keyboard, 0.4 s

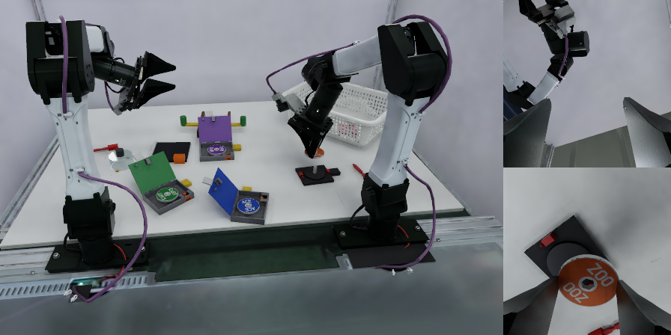R 173 532 882, -30 94 15, 44 0 90, 55. L -212 352 930, 87 43 26, -10 -36 93, 72. Camera 607, 0 56 83, 100 0 0

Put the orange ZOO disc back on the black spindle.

R> d2 f8 s16 x40
